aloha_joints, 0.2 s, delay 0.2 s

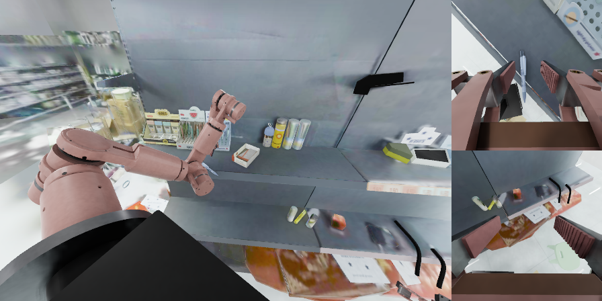R joints -102 85 115 -97 32 45 -16, 566 -443 -216, 72 3 -69, 1 -100 -3, 81. L joints -139 -102 94 -97 29 143 -80, 491 451 67, 10 34 -94, 98 -21 3, 42. Torso joints 379. Base. Head 34 34. Camera 48 29 529, 67 47 -58, 57 -82 0
[-2.434, -1.775, 1.633, -1.692, 0.506, 2.496, -1.392, 0.52, -1.783, 1.479, 2.010, -1.687, 0.559, 0.784, -0.287, 1.00, 0.379, 0.000, 0.000, 0.000, 0.600, 0.599]

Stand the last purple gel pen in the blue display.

[-2.496, -1.782, 1.493, -1.635, 0.523, 2.504, -1.358, 0.54, -1.783, 1.479, 2.010, -1.687, 0.559, 0.784, -0.287, 1.00, 0.379, 0.000, 0.000, 0.000, 0.598, 0.599]
